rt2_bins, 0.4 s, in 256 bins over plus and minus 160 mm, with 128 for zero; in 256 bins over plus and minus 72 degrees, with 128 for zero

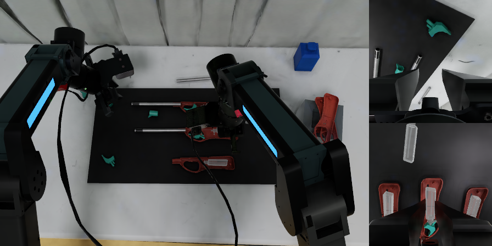R 446 -81 45, 1 0 -100, -100 -10 -1, 13. L 526 199 66, 20 -39 -90, 90 43 2, 33. Camera 140 -6 853, 36 4 -93, 4 -100 -2

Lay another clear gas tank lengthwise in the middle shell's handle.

0 129 134 121 128 128 123 255 170 189 116 126 120 158 150
